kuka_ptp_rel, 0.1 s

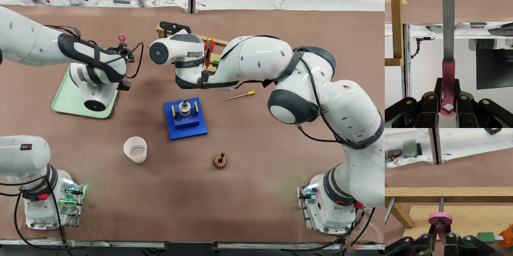R joints 59 48 -9 -75 -51 130 101, 583 53 167, 71 -15 -69, -22 -98 0, 14. L joints 5 6 -39 -149 146 125 18, 542 289 211, 96 -10 -24, 10 99 -1, 13. Camera -262 6 1100, 44 -1 -90, 1 -100 2

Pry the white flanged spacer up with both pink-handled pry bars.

R: GRIP(0.0)
L: GRIP(0.0)
